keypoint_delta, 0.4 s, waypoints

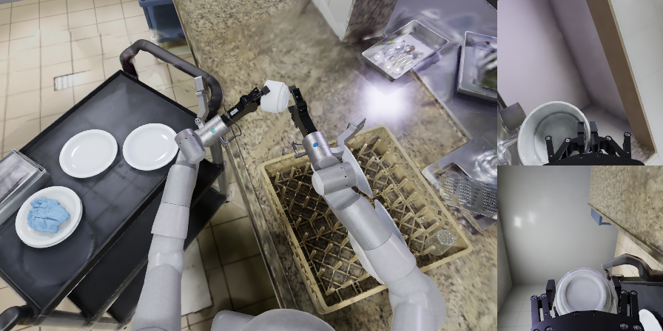R 120 659 567, -28 6 96, 10 99 -4, 71. L 44 633 576, 81 -44 40, -25 -86 -44, 7. Camera 1041, 0 87 49, 100 0 0

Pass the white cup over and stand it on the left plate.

R500500500500500500500500500 L351508492507594554486584544
